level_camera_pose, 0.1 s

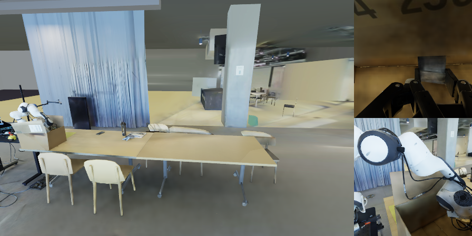R -1887 1059 2421, 55 82 14, -8 22 -97, 37. Camera 1130, 0 27 96, 100 0 0
R028765855555582514492522403037

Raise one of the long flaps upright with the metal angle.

R029765855556582513491521403000
